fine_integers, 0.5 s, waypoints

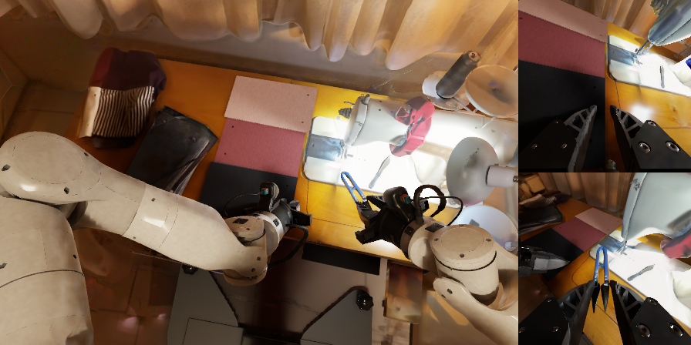R 370 -153 97, 59 39 -71, 56 -83 0, 26. L 384 -2 15, 61 -33 -72, -10 -93 35, 22. Camera 117 32 800, 39 5 -92, 11 -99 -1
36995,-15253,9673,-25998,-7911,-10771,2579,38365,-161,1461,26160,339,9270,2228

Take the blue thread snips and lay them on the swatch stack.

37033,-14934,9614,-25928,-8030,-10742,0,38216,226,3009,26154,297,9290,2278
